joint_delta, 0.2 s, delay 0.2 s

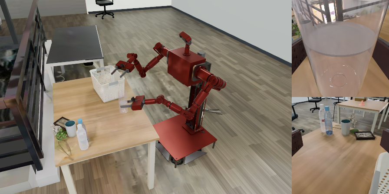R joints 136 -74 -83 -107 43 82 -13, 607 -271 310, 87 44 -24, 45 -89 0, 94. L joints -120 -95 137 -88 0 37 -13, 690 27 201, 75 -62 -23, -65 -75 -10, 68. Torso joints 584. Base. Head -14 34. Camera 1262 1364 1260, -42 -71 -56, -86 51 0

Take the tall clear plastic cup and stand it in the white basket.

R527498503510545516489500 L357490554495438597537482 B500500500
